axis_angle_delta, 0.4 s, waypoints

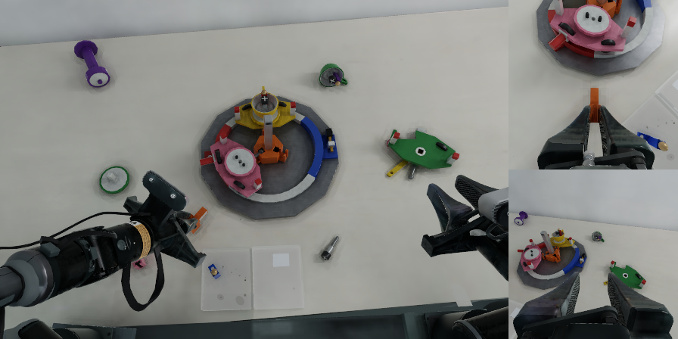R 183 -256 223, 87 24 -42, 26 -97 -2, 37. L 210 137 62, 44 -38 -81, -66 -75 0, 14. Camera 2 0 695, 43 2 -90, -4 -100 -4

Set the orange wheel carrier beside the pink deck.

right rotation: 0.75 -0.55 -0.37 0.1; gripper: 3.6
left position: 0.1 0.1 -0.9; rotation: -0.99 0.00 0.12 1.1; gripper: 0.0
